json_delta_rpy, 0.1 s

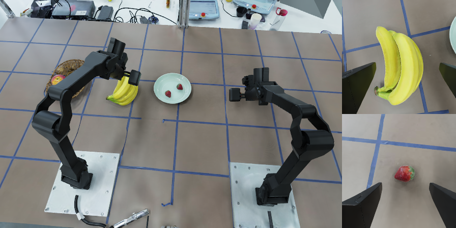R 459 -318 67, 54 6 -84, 12 -99 0, 65. L 450 266 157, 48 0 -87, -19 -98 -10, 86. Camera -101 3 853, 47 3 -88, 8 -100 1

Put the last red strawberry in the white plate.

{"right": {"position": {"x": 15.7, "y": 0.9, "z": -19.6}}}
